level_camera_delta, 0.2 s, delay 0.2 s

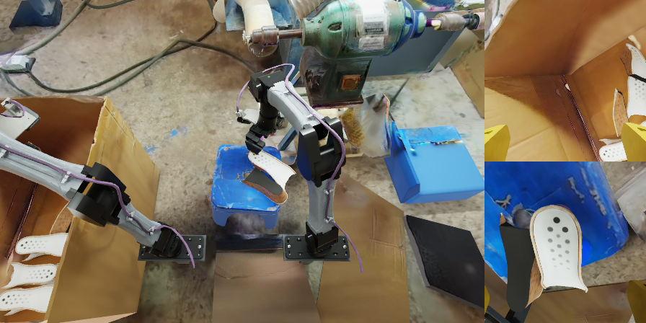R 69 800 509, -7 99 -13, 55 15 82, 93. L -560 579 372, -27 76 59, 75 55 -36, 74. Camera 1137, 0 88 47, 100 0 0

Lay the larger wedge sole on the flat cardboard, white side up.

R495528489494497500500 L500495498500499502501
